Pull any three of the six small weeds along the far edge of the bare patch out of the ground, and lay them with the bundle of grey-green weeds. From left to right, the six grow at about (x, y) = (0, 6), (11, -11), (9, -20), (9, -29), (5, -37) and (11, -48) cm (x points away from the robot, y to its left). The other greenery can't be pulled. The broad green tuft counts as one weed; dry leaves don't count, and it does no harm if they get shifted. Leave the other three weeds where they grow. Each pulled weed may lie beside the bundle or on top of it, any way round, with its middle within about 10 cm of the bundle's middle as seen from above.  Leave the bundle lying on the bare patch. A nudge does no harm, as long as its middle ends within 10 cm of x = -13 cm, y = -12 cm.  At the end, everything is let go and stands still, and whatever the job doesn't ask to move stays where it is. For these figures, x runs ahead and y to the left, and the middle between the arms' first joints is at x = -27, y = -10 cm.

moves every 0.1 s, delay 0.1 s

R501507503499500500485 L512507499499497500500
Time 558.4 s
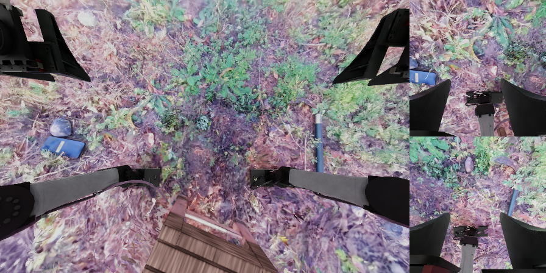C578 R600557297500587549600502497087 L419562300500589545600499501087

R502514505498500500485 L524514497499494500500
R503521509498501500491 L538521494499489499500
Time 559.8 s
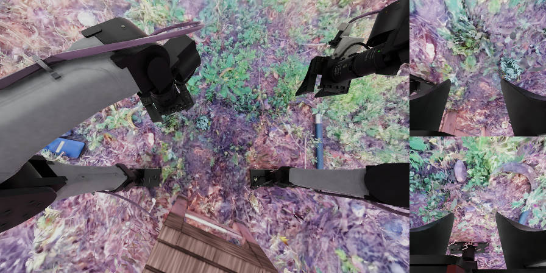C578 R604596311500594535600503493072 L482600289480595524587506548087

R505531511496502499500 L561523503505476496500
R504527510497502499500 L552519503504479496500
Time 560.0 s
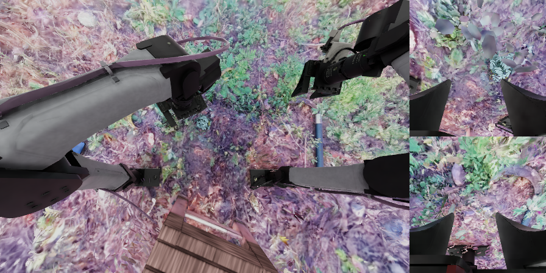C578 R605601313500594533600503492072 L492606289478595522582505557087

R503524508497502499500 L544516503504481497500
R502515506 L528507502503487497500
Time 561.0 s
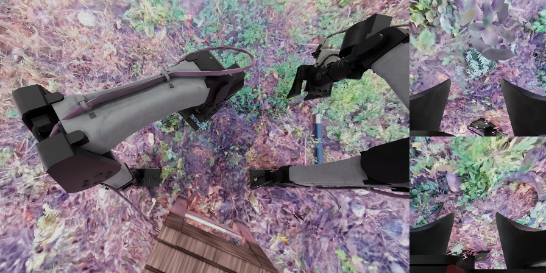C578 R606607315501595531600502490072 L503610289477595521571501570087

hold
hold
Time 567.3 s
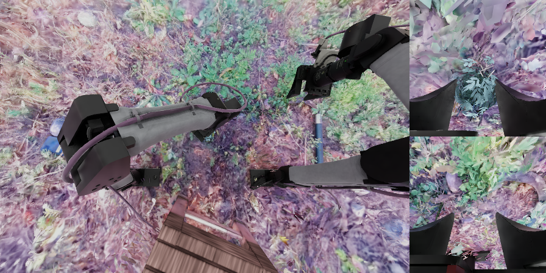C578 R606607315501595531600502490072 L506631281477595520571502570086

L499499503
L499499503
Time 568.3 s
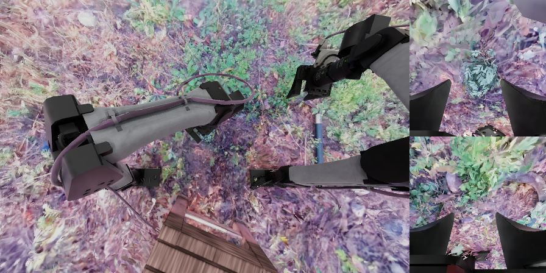C578 R606607315501595531600502490072 L505615280476595520572504569087

L507461533502529498485
L503471542501533500485
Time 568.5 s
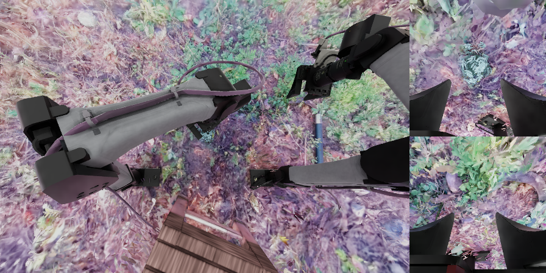C578 R606607315501595531600502490072 L508608283482595524581500558081

L500483550501535502492
L499496552500537504500
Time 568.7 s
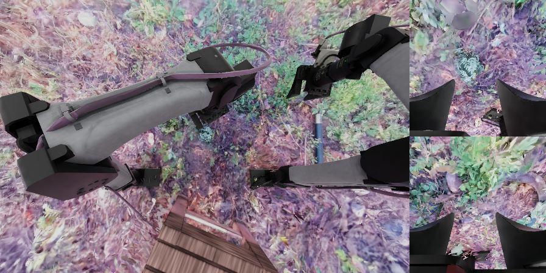C578 R606607315501595531600502490072 L508601291489595529589496545072

L500510551498539506500
L503516551497539506500
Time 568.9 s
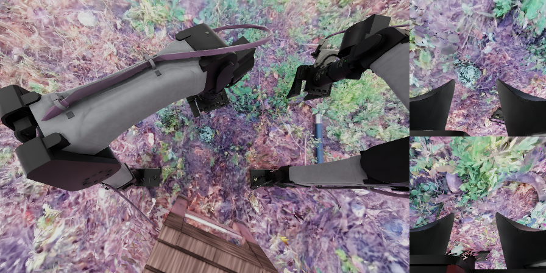C578 R606607315501595531600502490072 L508601299493595532596497529072

L504523548497540505500
L506528545498540503500
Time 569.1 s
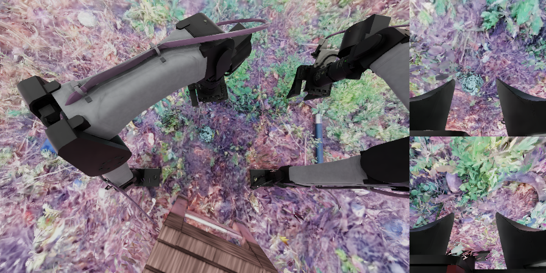C578 R606607315501595531600502490072 L509602307497595533599499511072

R500513504 L505540538497536503500
R501526509 L505549533497532503500
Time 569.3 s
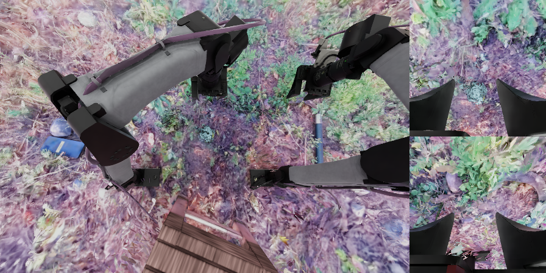C578 R606608316502595532600502490072 L509606314503594533600499493072

R500538509 L504556526496522503500
R500543508497500501500 L501560519495513503500
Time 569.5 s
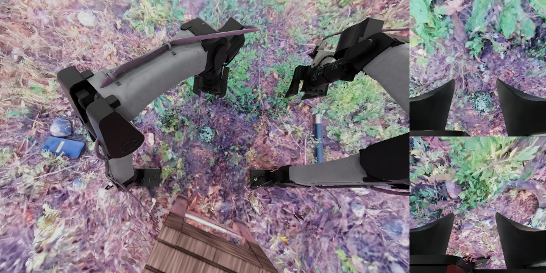C578 R607614319502594533600502491072 L512612319508594534598499480072

R500538507 L498560512494507504500
R500532506 L496557510494503503500
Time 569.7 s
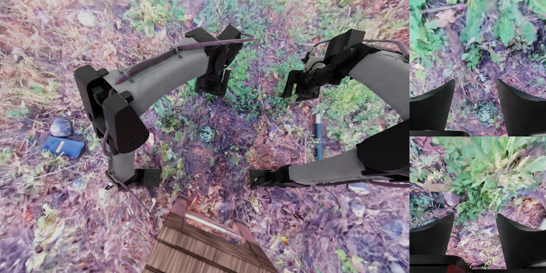C578 R607621320501595532600502491072 L512619321509594533597500476072

R500524504 L496548508495501503500
R499519503 L495541507495501502500
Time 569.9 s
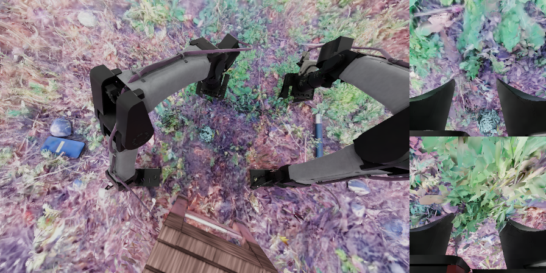C578 R607625322501595531600502491072 L513624322508594532597500475072

R499511501 L495532505496500502500
R499505499 L494527503496500502500
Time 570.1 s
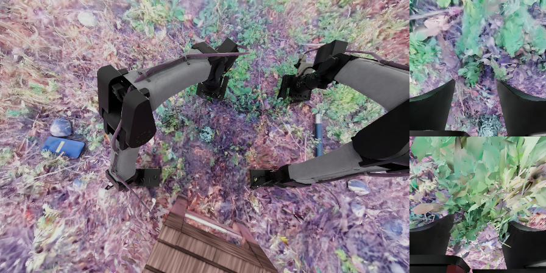C578 R607628322501595531600502491072 L513626323508594532597500474072

R499502499 L494523502496500502500
L494523502496500502500
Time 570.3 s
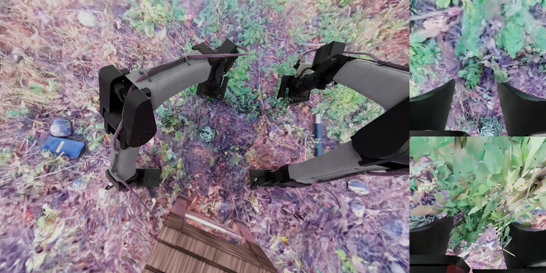C578 R607628322501595531600502491072 L513626323509594532597500474072

L494523502496500502500
L494523502496499502500
L494520501496499502500
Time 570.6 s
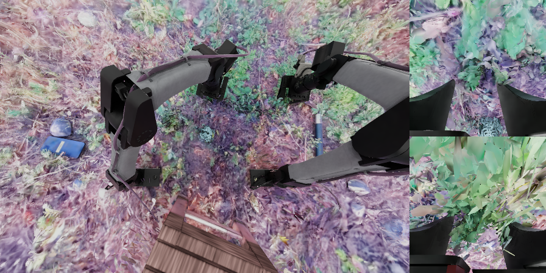C578 R607628322501595531600502491072 L512629323508595531597501474072

L496512500
L500503500
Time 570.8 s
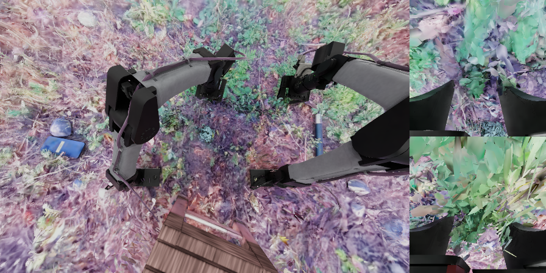C578 R607628322501595531600502491072 L511632323506596529597502475072

L502499501
L501499501
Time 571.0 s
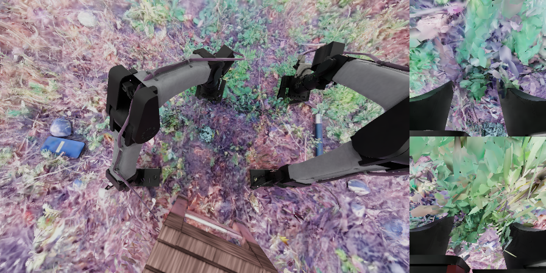C578 R607628322501595531600502490072 L511633323506596529597501475072

L501499501
L501498501
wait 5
R500500500500500500460 L501499501500500499460
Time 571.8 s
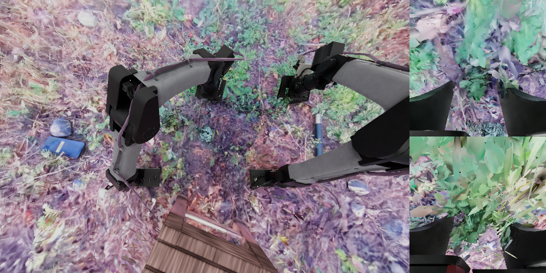C578 R607628322501595531600502490072 L511633323506596529597501475072

R500500500500500500460 L501499501500500499460
R501500500500500500460 L501499501500500499460
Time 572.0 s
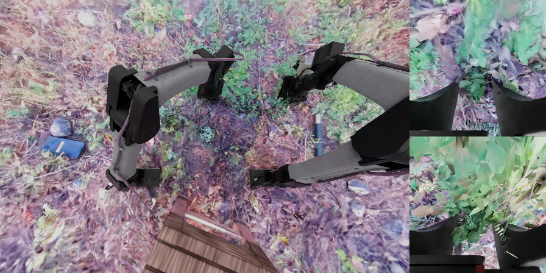C578 R606628322500595531600503490048 L511633323507596528597500475042

R502500500500500499460 L499499501501500500460
R502500500500500499460 L499499501501500500460
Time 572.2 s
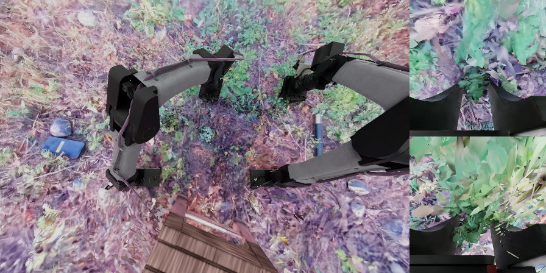C578 R606628322500595531600503490048 L511633323507596528597500475042

R502500500500500499460 L499499501501500500460
R502492499 L499491500
